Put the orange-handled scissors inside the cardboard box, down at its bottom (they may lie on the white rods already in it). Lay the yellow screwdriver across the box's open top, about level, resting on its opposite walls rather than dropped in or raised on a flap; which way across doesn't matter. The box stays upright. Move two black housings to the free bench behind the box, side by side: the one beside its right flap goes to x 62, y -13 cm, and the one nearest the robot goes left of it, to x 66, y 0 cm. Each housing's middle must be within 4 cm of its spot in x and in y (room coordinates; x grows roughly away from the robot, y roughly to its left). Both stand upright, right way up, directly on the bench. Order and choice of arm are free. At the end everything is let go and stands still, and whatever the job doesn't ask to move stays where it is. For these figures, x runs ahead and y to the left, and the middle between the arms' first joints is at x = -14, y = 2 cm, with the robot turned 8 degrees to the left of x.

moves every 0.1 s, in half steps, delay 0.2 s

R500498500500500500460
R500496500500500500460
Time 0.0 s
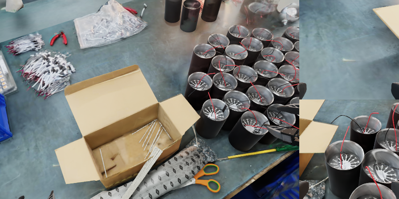C556 R585642327442557558571501570083e613645223 L411679280488561578599500515082e470663175

R500496500500500500460
R498498500500500500474e508486492
R498498500500500500486e508486492
R500502498500500498495
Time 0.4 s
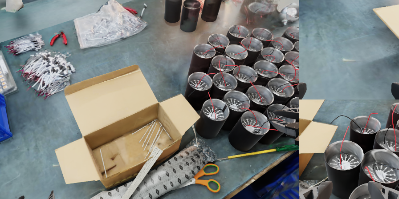C556 R585642327442557558571501570033e613644223 L411679280488561578599500515082e470663175

hold
hold
Re502498500
R499502504e502496499
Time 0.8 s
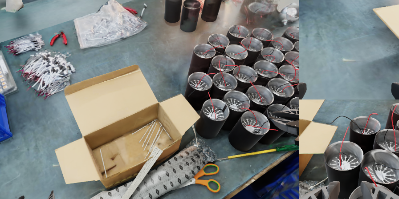C556 R585642327442557559571500570024e614643222 L411679280488561578599500515082e470663175

R500504510502502500500e505492497
R498508516502504499500e506490493
R500512518502506499500e504488491
R497512520504508499500e505486487
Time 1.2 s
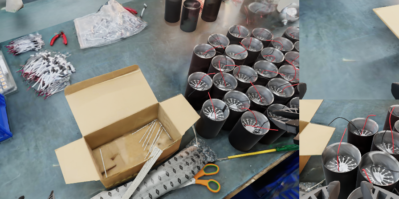C556 R585642329444556560573499569024e615642222 L411679280488561578599500515082e470663175

R497514522504510499500e506482485
R496518524504512499500e508480485
R498518524504514499500e508478485
R501520523504514501500e508476483
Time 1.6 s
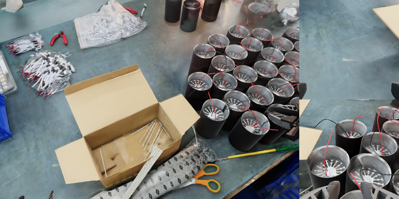C556 R586644334449554567578496563024e616639219 L411679280488561578599500515082e470663175

R503522521501516502500e508476485
R506526518500520502500e508476485
R508528516500522502500e508474483
R512530511499522504500e508472483
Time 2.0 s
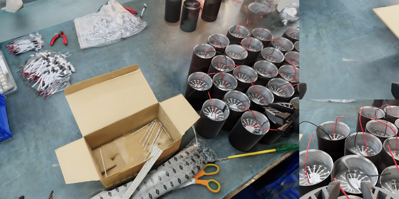C556 R587648340458552575585495552024e617634216 L411679280488561578599500515082e470663175

R517534506497524503500e508472485
R520538501493524503500e507474487
R521538497493524503500e507476489
R522536493493524503500e505476489
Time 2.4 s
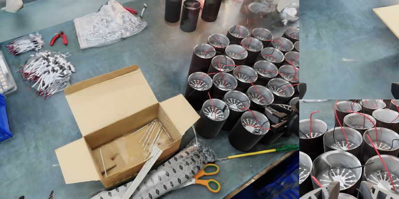C556 R592653343471551581594497535024e619629213 L411679280488561578599500515082e470663175

R521538489491522502500e504478491
R522536487491520502500e504480493
R520532484492518500500e503482495
R516528485492514500500e503486495
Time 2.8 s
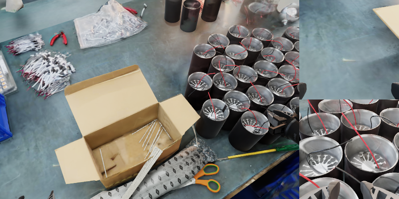C556 R597660341485555582598499518024e620625211 L411679280488561578599500515082e470663175

R509520488494510501500e502490499
R504512493496506499500e502494499
R499506498e500498500
R496502499
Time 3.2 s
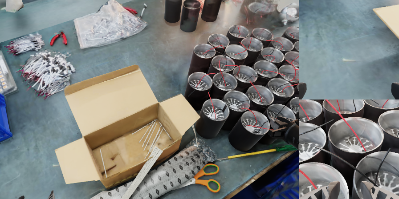C556 R601665339494558581600500508024e620622210 L411679280488561578599500515082e470663175

hold
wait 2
R496504499502516500500
R499508498504532501500
R488510497505536503500
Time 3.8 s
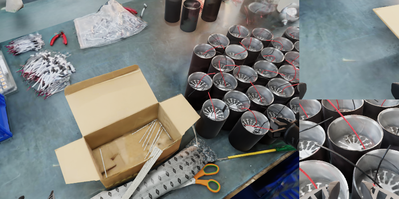C556 R602666339497559581600499505024e620623211 L411679280488561578599500515082e470663175

R488508499506538501500
R485508501506536501500
R485508503507536504500
R488510497505538503500
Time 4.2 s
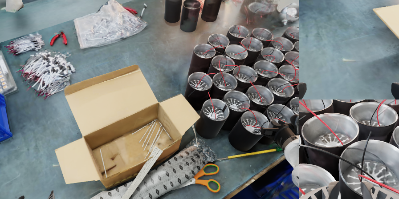C556 R603668338521556580597498477024e615634213 L411679280488561578599500515082e470663175

R485510494501536502500
R485508494501536502500
R487508495501536502500
R489512495501538502500e415580546
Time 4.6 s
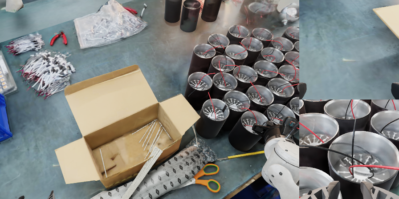C556 R602669336543554572587499450024e608648221 L411679280488561578599500515082e470663175

R489512495501538502500e388582539
R489524502501522504500
R494528509501504504500
R505532505e467510484
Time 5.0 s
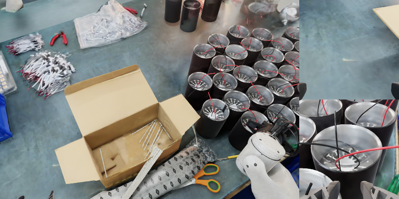C556 R601671334560554560571499429024e594661228 L411679280488561578599500515082e470663175

R508532502e456512479
R506528499
R504512501
R502504500e486504499
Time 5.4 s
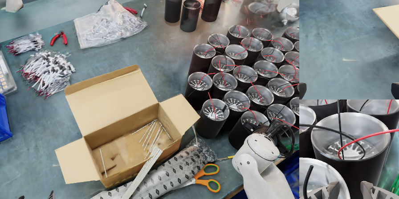C556 R601677335559554560571501429024e587663227 L411679280488561578599500515082e470663175

R502504500500502500477e486504499
R502504500500502500477
R502504499498500500490
R502504499498500500492
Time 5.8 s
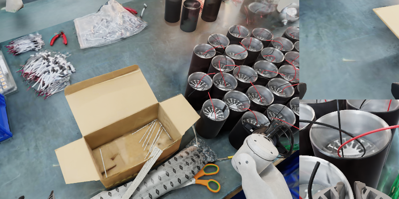C556 R601678335560554559570501429010e585664226 L411679280488561578599500515082e470663175

R502504499498502500492
R502504499498502500492
R503480497501492506492
R502456492501482515492
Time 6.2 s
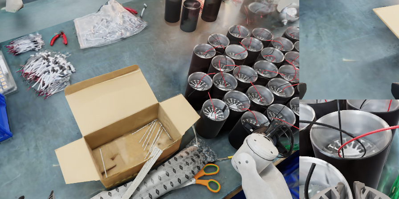C556 R601678336560554559570501429010e586664226 L411679280488561578599500515082e470663175

R509452498502472511492e512482466
R511464507503466503492e538468462
R512476509502466500492
R513472513500464498492
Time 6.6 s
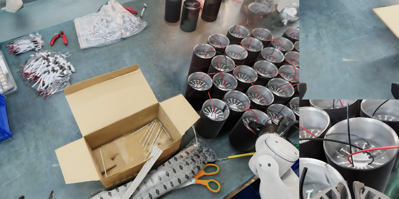C556 R600672336544559568581506442009e589661222 L411679280488561578599500515082e470663175

R510470511501462496492e581434472
R509466506503464497492e586420469
R505466503501462496492
R505464505501462496492
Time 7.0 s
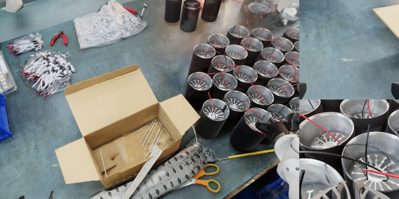C556 R600667339523559578594508467009e602651216 L411679280488561578599500515082e470663175

R508460508501464496492
R510456511500464498493e562414498
R507424514501466496493e567412514
R506398518501468494493
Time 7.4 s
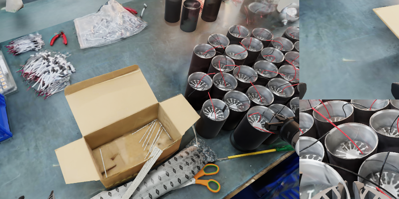C556 R599660340499558581600508496009e613637213 L411679280488561578599500515082e470663175

R501378523505470495493
R503376523505470495493e544438541
R506422516505484497493e529450523
R513474507
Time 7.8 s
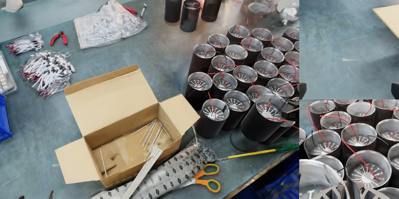C556 R597640343480558579598506521008e623625218 L411679280488561578599500515082e470663175

R504498501
R501498502
R501498502
R501496502
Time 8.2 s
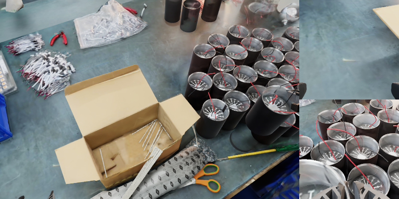C556 R598634344477557579597505525008e626620221 L411679280488561578599500515082e470663175

R501496502
R501496502
R501496502
R501496502
R501496502
R502498500
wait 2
R499500504e500502502
R495500511503500503493e500510508
R487500521504500509493e500524518
R478500532505502514493e499536531
R468498540506502516493e497544540
R456496547508500518493e494548550
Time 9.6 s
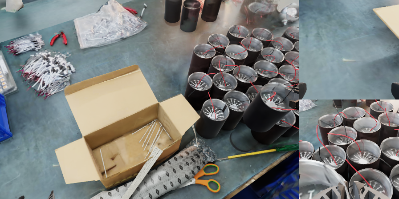C556 R597634348476555580597508524008e626623224 L411679280488561578599500515082e470663175

R448492555510500519493e491550562
R441488560508500518493e489550571
R432482562508500518493e486546583
R425474564508498516493e485538589
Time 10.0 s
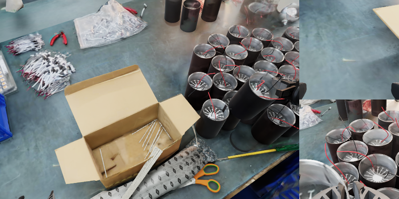C556 R589634358471548583596518523008e625632234 L411679280488561578599500515082e470663175

R421468563507498514493e484528593
R422462560506498510493e481518596
R425458556505498505493e479508596
R430452551506498501493e480498592
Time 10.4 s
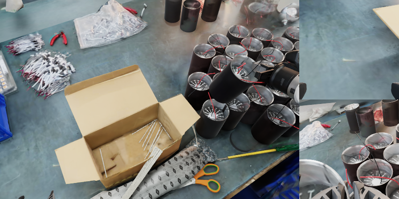C556 R575630370468541585594526523008e622638252 L411679280488561578599500515082e470663175

R439448547506500499493e482486586
R449448541505502495493e483478578
R459450535506504493493e485472572
R468450531506506491493e487468563
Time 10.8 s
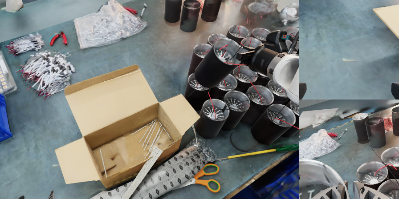C556 R563621380468539586594526523008e619637269 L411679280488561578599500515082e470663175

R479454526504508491493e489466553
R491456522504508491493e492466543
R496460518504508491493e494470534
R501466513504508493493e496474526
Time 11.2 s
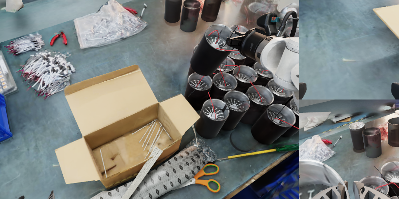C556 R558613386475539589596519518008e617632281 L411679280488561578599500515082e470663175

R502474509503506495493e498482516
R501484506e500488508
R500492502e499496504
R500496500
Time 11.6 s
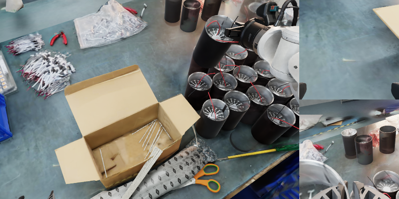C556 R558608389482538591598514514008e616627286 L411679280488561578599500515082e470663175

hold
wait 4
R501500504e498502501
R503508515499502506493e493508504
R505524530495504511493e486514509
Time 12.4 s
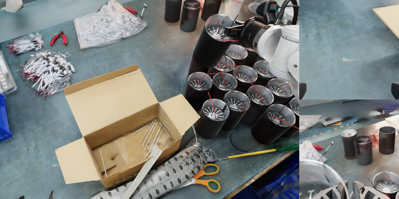C556 R558607389482538591598514514008e615627287 L411679280488561578599500515082e470663175

R506540545492506515493e476520515
R503554558490508518493e468524521
R494566567487508520493e459526525
R485580571485508519493e450528529
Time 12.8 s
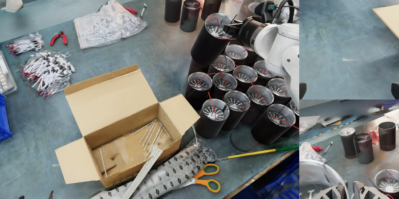C556 R559613396482539590597522510008e612630289 L411679280488561578599500515082e470663175

R472592574485506519493e441528533
R456602574486504517493e434526536
R438610570484504515493e425520538
R417612563483500510493e418514540
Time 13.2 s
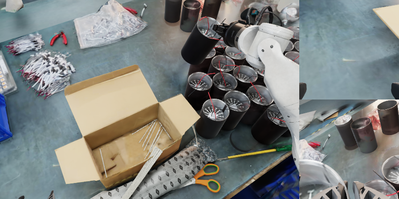C556 R555629411481545587593536502008e601636295 L411679280488561578599500515082e470663175

R401608555486496505493e414506541
R388602545489494502493e411498538
R381594535491492496493e407492536
R375582524494490490493e406484533
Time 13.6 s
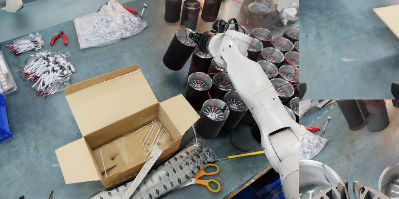C556 R538652423478552582591541498008e585638302 L411679280488561578599500515082e470663175

R375566516497486487493e407478527
R380552511499484485493e410472524
R392538505504486484493e416468517
R403524502507486481493e423466513
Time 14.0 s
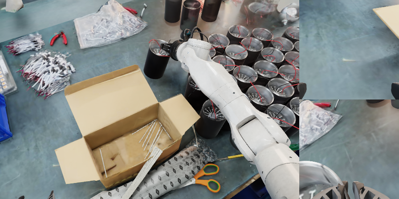C556 R514668428476557578594534505008e566636308 L411679280488561578599500515082e470663175

R414514498507484481493e428466508
R428504499509486481493e437466506
R445498499508490483493e448468502
R457496500508490485493e459474500
